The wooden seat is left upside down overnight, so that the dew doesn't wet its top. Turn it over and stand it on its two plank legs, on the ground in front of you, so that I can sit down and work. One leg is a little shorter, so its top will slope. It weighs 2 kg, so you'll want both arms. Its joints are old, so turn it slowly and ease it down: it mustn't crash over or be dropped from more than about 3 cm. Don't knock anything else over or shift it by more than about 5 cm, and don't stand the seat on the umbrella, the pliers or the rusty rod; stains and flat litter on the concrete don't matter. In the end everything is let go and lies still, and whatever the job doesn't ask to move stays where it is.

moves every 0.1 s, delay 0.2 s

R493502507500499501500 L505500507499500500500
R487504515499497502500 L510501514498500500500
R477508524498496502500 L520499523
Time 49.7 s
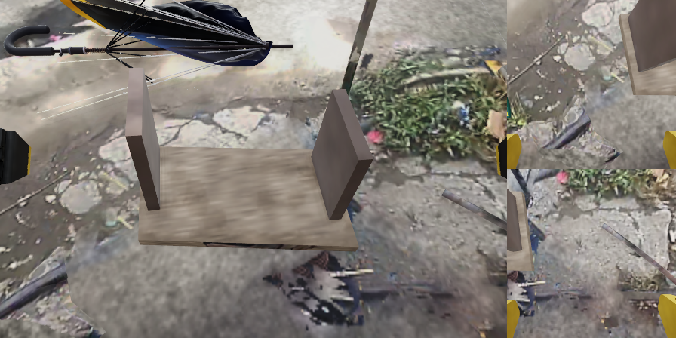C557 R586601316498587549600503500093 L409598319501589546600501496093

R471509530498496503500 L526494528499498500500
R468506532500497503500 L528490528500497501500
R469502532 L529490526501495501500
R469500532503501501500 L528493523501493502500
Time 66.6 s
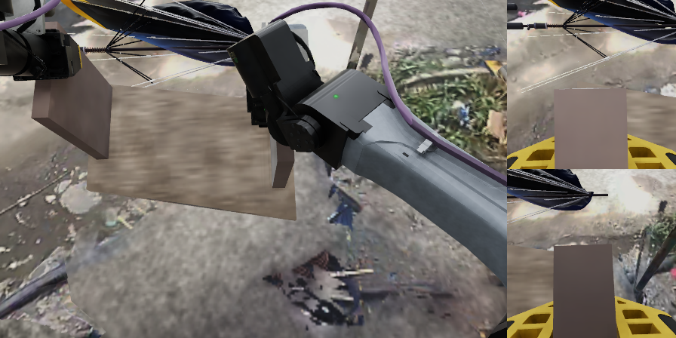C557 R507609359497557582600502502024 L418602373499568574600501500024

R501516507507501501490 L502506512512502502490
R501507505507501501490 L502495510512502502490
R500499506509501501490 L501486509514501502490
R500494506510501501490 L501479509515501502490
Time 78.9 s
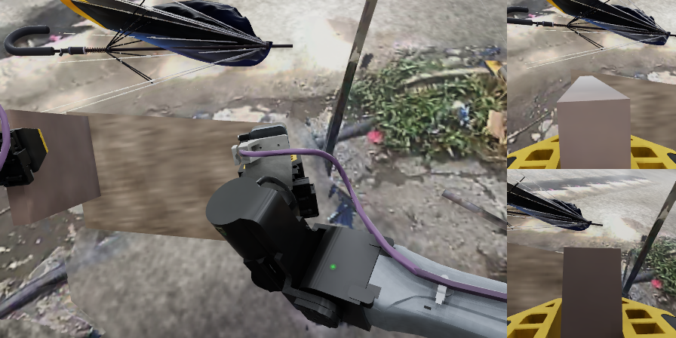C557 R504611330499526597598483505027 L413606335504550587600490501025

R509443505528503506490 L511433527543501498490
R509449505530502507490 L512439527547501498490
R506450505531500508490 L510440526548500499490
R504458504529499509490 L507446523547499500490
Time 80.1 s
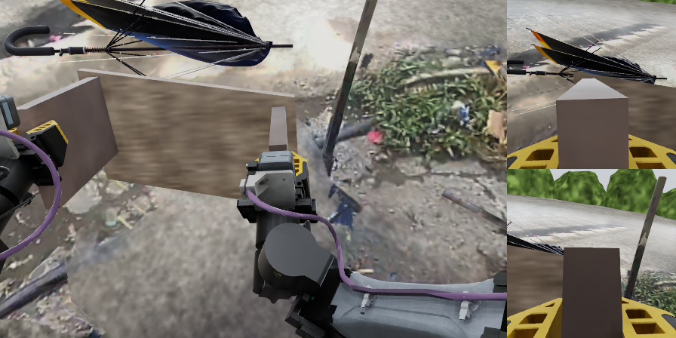C557 R507615333506493600598484493027 L416608342507517598599491495024

R498490501507494505490 L500494510516498499490
R498493501505494505490 L500497510513498499490
R498496502503494505490 L500500510510498499490
R499499502501495505490 L500503510508498500490
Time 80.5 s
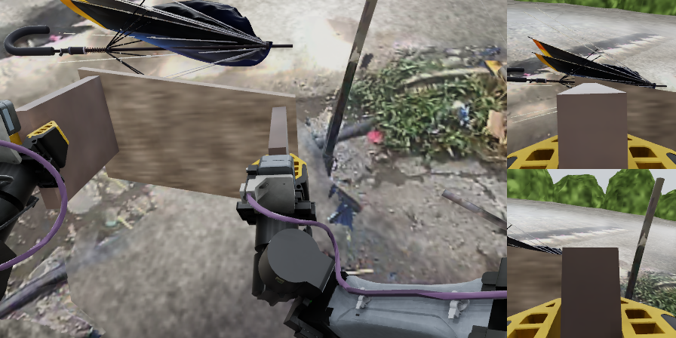C557 R507615333506492600599485493027 L416608342506512599599491495024

R499501502500495505490 L500506510507499500490
R498502502498495506490 L500507510505499500490
R498504502497495503490 L500509510504499500490
R499504502497496501490 L500509510504499500490
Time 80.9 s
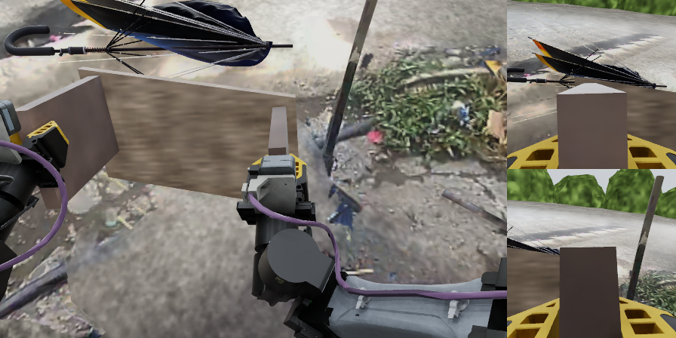C557 R507615333506492600599488493026 L416608342506512599599491495024

R499503502498496500490 L500509510504499500490
R499503502498496499490 L500509510504499500490
R499503502499496498490 L500509510504499500490
R499503502499496498490 L500509510504499500490
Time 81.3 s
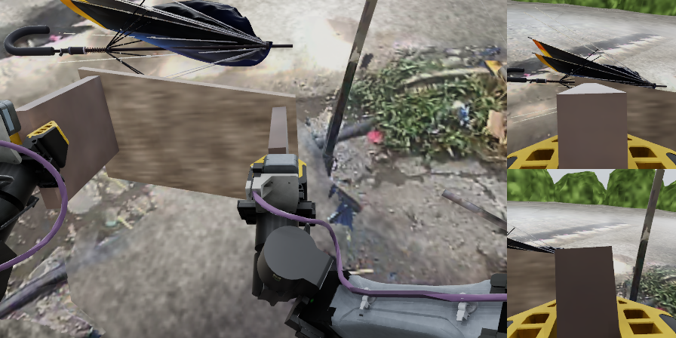C557 R507615333506494600599491494025 L416608342506512599599491495024

R499503502499496498490 L500509510504499500490
R499503502499496498490 L500509510504499500490
R499503502499496498490 L500508510504499500490
R499503501499496498490 L500508509504499500490
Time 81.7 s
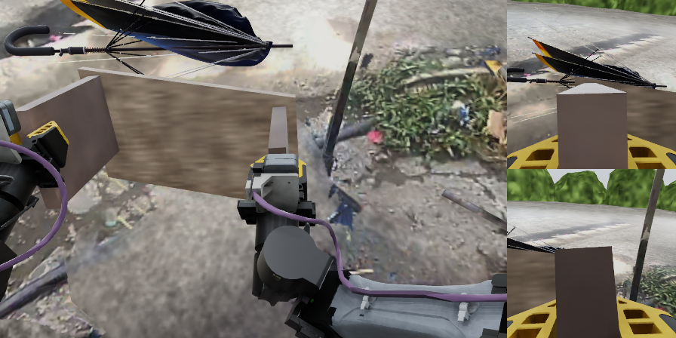C557 R507615333506494600599492494025 L416608342506512599599491495024

R499503501499496498490 L500508506503499500490
R499503501499496499490 L500508504503499500490
R499503501499496499490 L500508503
R499503501499496498490 L500508502
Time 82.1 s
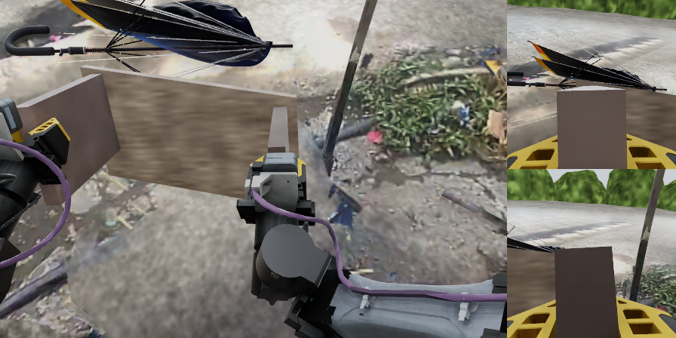C557 R506615333506494600599491494025 L416608343506509599599491494024

R499504501499496498490 L500508502
R499503501499496498490 L500508502
R500503501499496498490 L500508502
R500503501500495498490 L500507501
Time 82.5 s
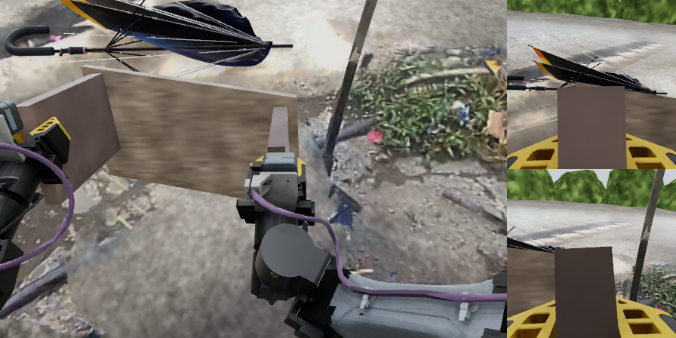C557 R506615333506495600599491494025 L416608344506507600599492495024

R500504501500495498490 L500508500
R500504500500495499490 L499508500
R500504500500495499490 L500508500
R500504500500495499490 L500508500
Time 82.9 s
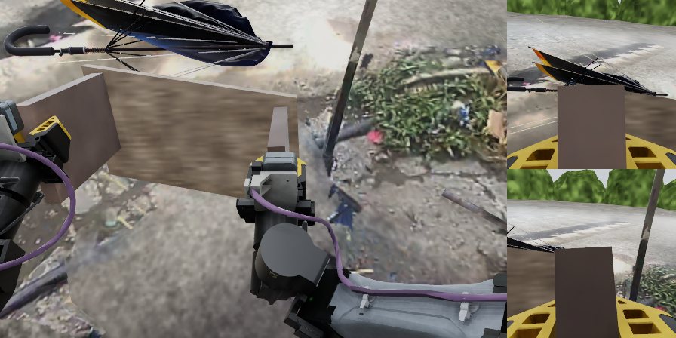C557 R506615333506495600599491493025 L416608344506506600599492495024

R500503500500495499490 L500508500497499500490
R499505497500496498506 L499509497498499500506
R498506494501496498500 L498510493499499499500
R497509487501496497500 L496515485499500499500
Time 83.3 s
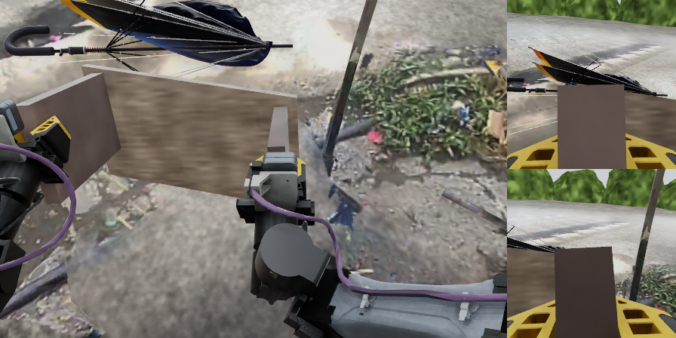C557 R506615333506495600599491494025 L416608344506505600600492495024

R495513481501497497500 L494519478499500498500
R494517474500498496500 L493523471496501497500
R493519471498499496500 L492526468494502497500
R493521469493499497500 L492529467488503497500
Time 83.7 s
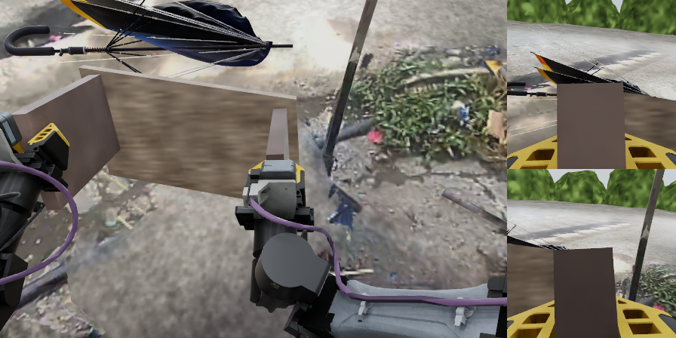C557 R506616330506494600599490494025 L415609340505500600599491495024

R492522469488500497500 L491530467484504497500
R492523470484500497500 L491532469479505498500
R492523471481500498500 L491533470476505498500
R492524472479499499500 L492534472475504498500
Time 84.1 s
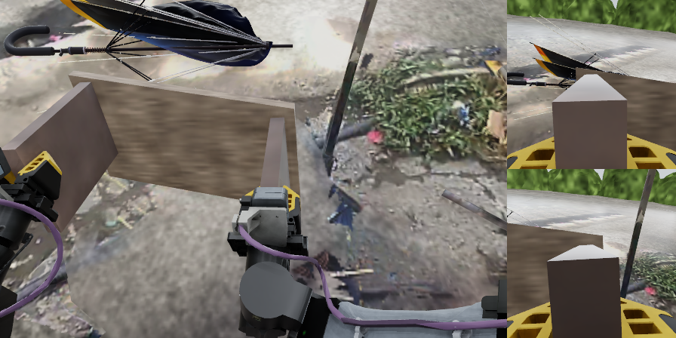C557 R504622322510501599599488490025 L413614331509505599599489492024

R492526473476498500500 L492534472473504498500
R492529472473498501500 L492536471471503499500
R493533470470499502500 L492537470471503499500
R495539468466500504500 L494538468471504499500
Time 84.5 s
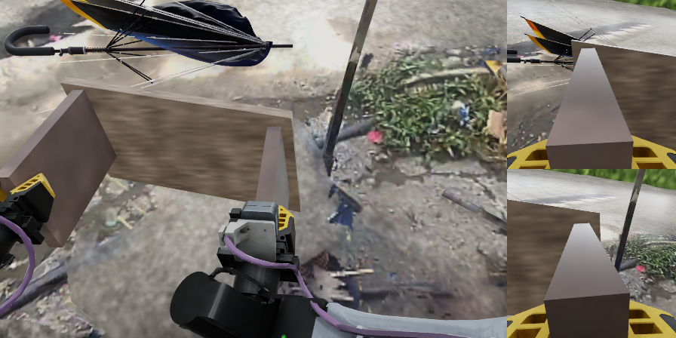C557 R502625316517511598598485485026 L411619325515519597599488487025

R497543467463501506500 L495539466471504500500
R497546465461503507500 L495538465471505501500
R497547463460504507500 L495536464471505502500
R496547463460505507500 L494536463470504502500
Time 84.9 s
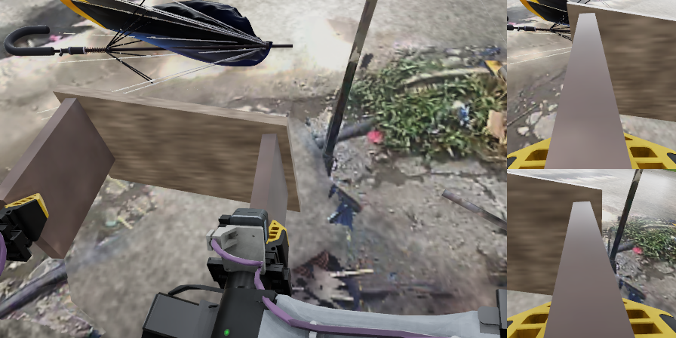C557 R501628311520524595597482484025 L410625320519536591598486485025

R496547462459506507500 L494537461470503502500
R497546463460507507500 L494536460470502502500
R497544464462506506500 L495535461472501502506
R498539468468505505500 L495529465475500501500
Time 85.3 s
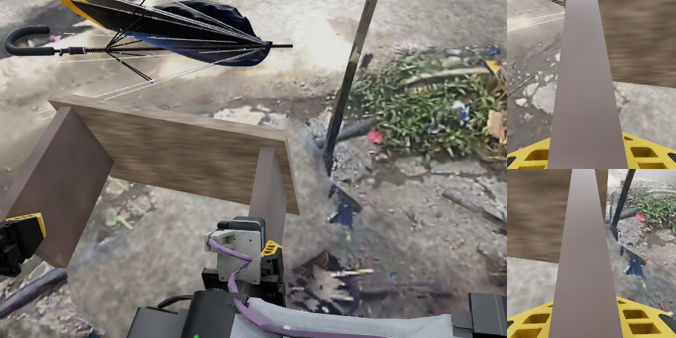C557 R499634305522544587597482484024 L409632316525552582597486479026

R498538470470505505500 L494528466476498502500
R497536471472504504500 L494526468477497502500
R497534472472504504500 L493526469477496502500
R498532474474503504500 L493523470478495501500
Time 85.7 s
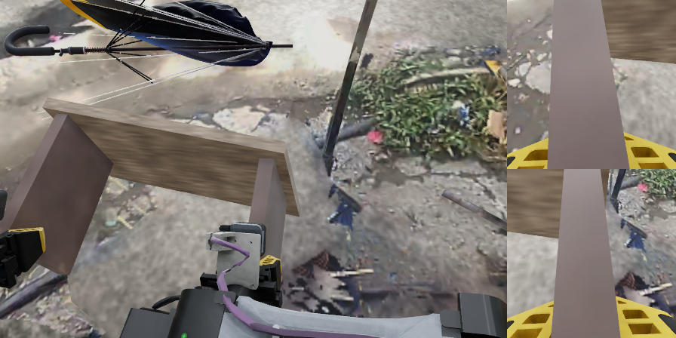C557 R499639302524556579597483482024 L408636312529560575596486475026

R498533474474503504500 L494523470478495501500
R498533474474503504500 L494524470478495501500
R498532474474503504500 L494523470478495502500
R498532474475504503500 L494523470478495501500
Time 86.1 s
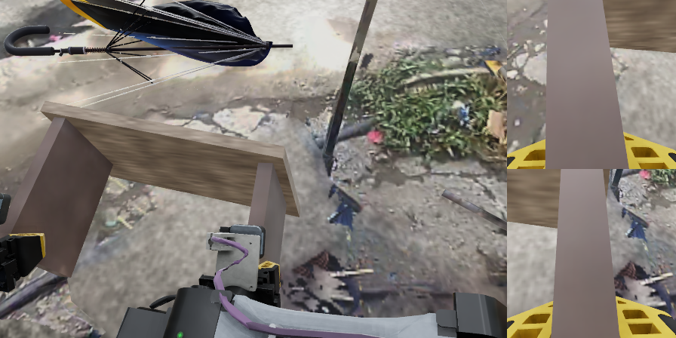C557 R498641300525560576597483482024 L408638311529564571595486474026

R498531475475504503500 L494521471478495501500
R499529477477503503500 L494519473480495501500
R499527478478502503500 L495516474482495501500
R499526479480502503500 L495514475483494501500
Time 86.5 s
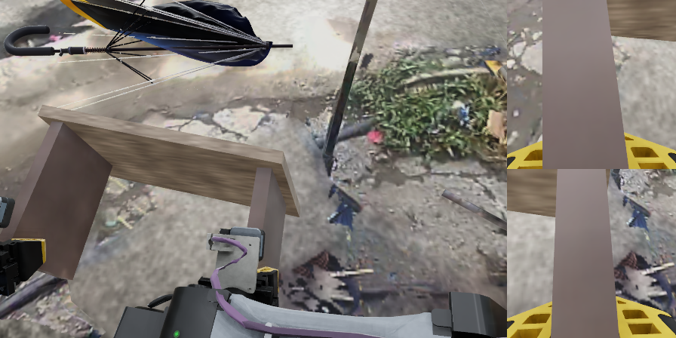C557 R498643298525565572597483481024 L408641310529568567595485474026

R499525480480502503500 L495513476484494501500
R499525480480502503500 L495513476484494501500
R499524481481502502500 L495512477485494501500
R499521482483501502500 L496510479486495500500
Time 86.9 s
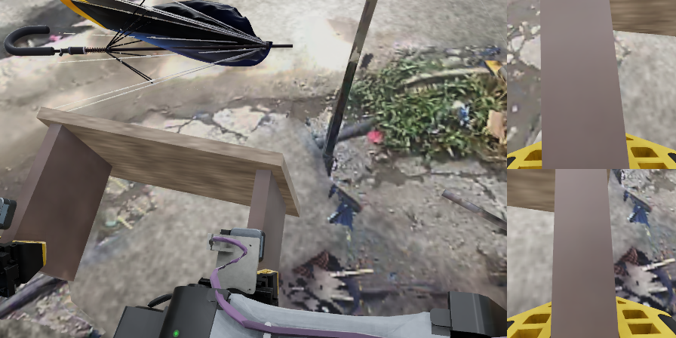C557 R498644298525567570597483481024 L408642309529570565595485474026

R499519483485501502500 L496508482488495501500
R498517484487501502500 L496506484490495501500
R497515485488500502500 L496505487492496501500
R497513486490500502500 L496503490494496501500
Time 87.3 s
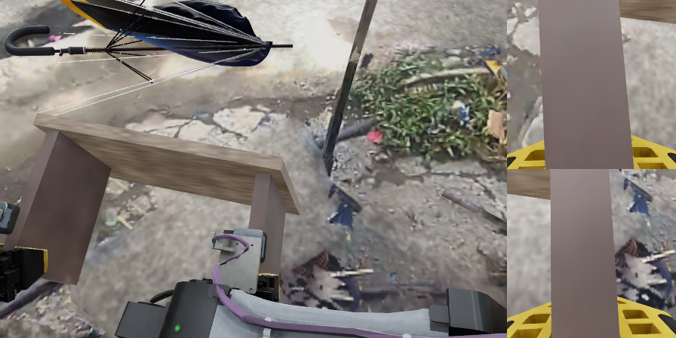C557 R499646297526571566596482481024 L408645306530574560595482475026

R497512486490500502500 L496502492495496501500
R497512487491500502500 L496501492495496501500
R497511488491500502500 L496501493495497501500
R497510488492500502500 L496501494496497501500
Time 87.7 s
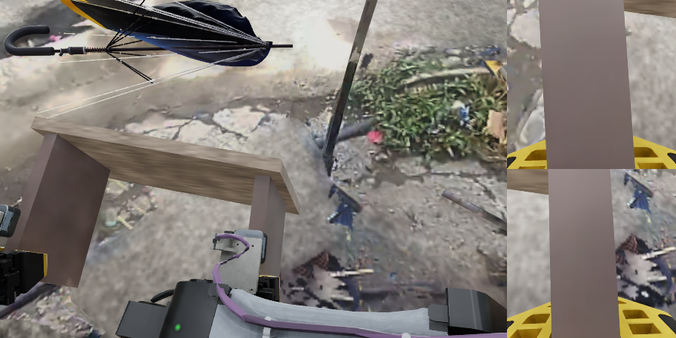C557 R499647296526572564596481481024 L408645305530576558595481476025

R497509489493500502500 L496500495497497501500
R497508489493500502500 L496499495497497501500
R497507490494500502500 L496498496498497501500
R497507491494500502500 L496498497498497501500
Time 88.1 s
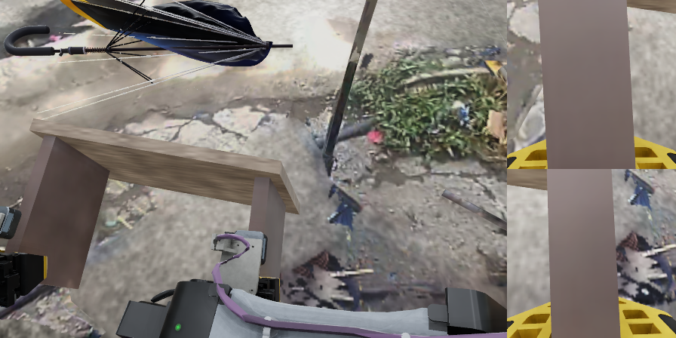C557 R499648296526573563596481481024 L408646304529577557595481477025

R497506491495500502500 L496497499499497501500
R497505492495500502500 L496496500
R497504493496500502500 L496496500
R497504493496500502500 L496495501
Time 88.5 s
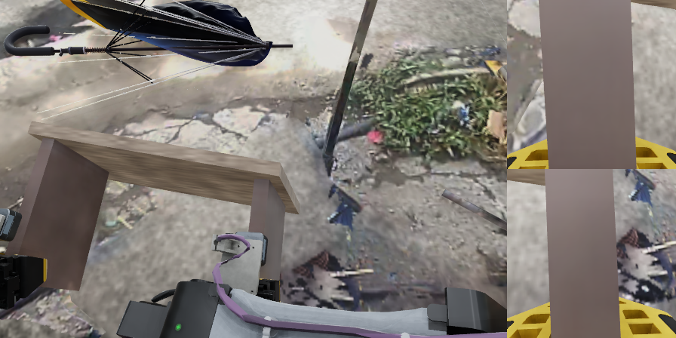C557 R499649295526574562596481482024 L408647303529578555596480478025

R497503494497500502500 L497495502
R497503495497500502500 L497494503502498502500
R497503495 L497494503502498502500
R497503495 L497494503502498502500
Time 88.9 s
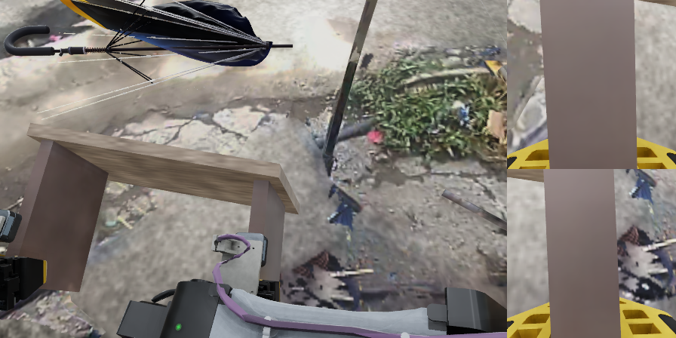C557 R499649295526575561596481482024 L408647303529579554596480479025

R497503495 L497495503502498502500
R497503495 L497495503502498502500
R497503495 L497495503502499502500
R497503495 L497495503502499502500
R497503495 L497495503502498502500
R497502495 L497495503502498502500
R497503495498500502532 L497495503502498502531
R497502495498500502532 L497495503502498502531
R496496500502500503518 L497498503502499501517
R493486506507501505500 L499506500
R493484508509501505500 L500507500
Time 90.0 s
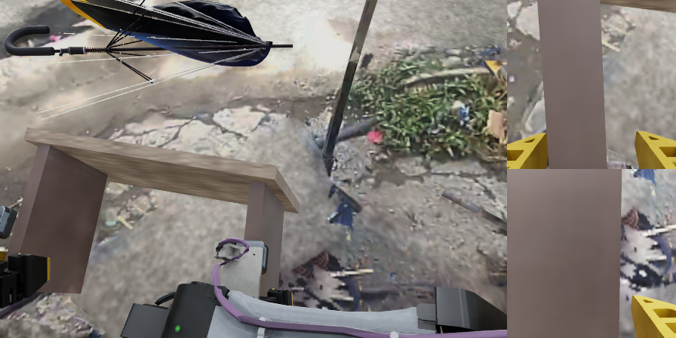C557 R500654291528580553596476484055 L407644303527578557596483479054

R494484509509501505500 L501508499
R493477511508501506527 L500499500498499498527
R493471512507502506527 L498491500498499498527
R492456515504500506523 L494470502495496497523
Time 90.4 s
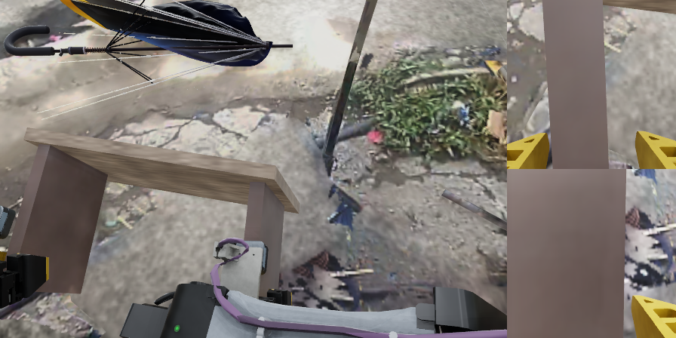C557 R499653291528580554596477484062 L407644303526578557596483479061

R496444518501499504510 L491449504494494497511
R501443520496494501507 L492445507489489495507
R506450519492489498500 L498453505485485492500
R508463514489484494500 L504469503480482489500
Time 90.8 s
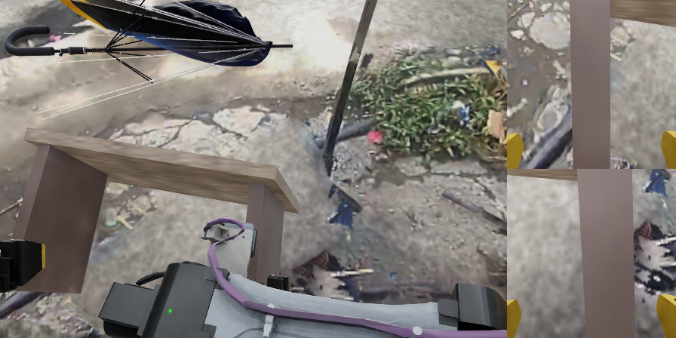C557 R493642296519580556598489483091 L403633306524579557597482484091

R506470509487480494500 L506477503479481488500
R503475507487477495500 L505483505479479490500
R501480507487475496500 L505485507480477492500
R500482508488474497500 L506487509481476494500
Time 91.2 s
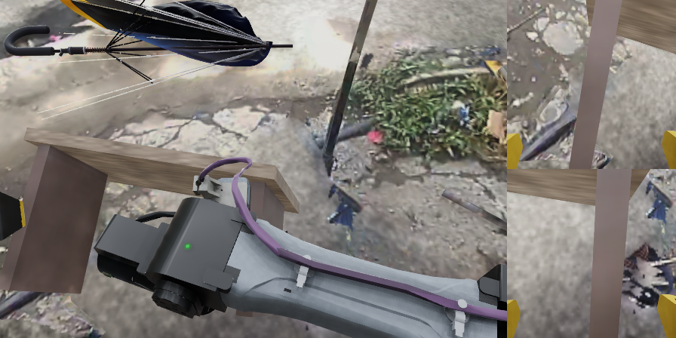C557 R492631303513584553599487495092 L402621310522584549596474502092

R498481509490473498500 L505488511482475495500
R495480509491471500500 L505490514484473497500
R493480510493470501500 L505492515485472498500
R491480511494469503500 L507493516487472500500
